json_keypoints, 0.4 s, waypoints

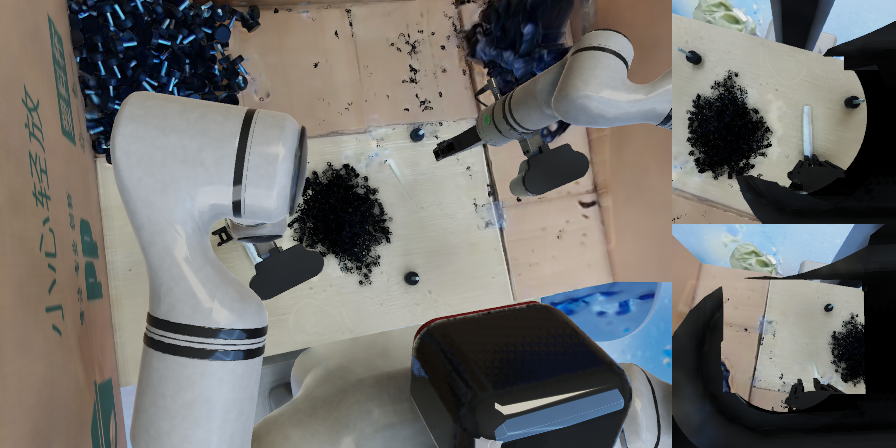R 316 -223 109, -1 0 -100, -21 98 0, 25. L 244 117 10, 0 0 -100, -29 96 0, 8. Camera 178 178 857, 6 -25 -97, -16 -96 24
{"right": {"points": [316.5, -222.5, 228.7, 320.5, -244.7, 108.7, 311.2, -200.7, 108.7]}, "left": {"points": [244.7, 117.6, 130.3, 240.4, 130.4, 10.3, 248.5, 103.8, 10.4]}}

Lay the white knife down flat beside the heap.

{"right": {"points": [316.6, -222.3, 228.7, 320.6, -245.0, 108.8, 311.2, -200.4, 108.7]}, "left": {"points": [244.4, 117.9, 132.0, 238.0, 137.8, 12.0, 250.4, 96.9, 12.1]}}
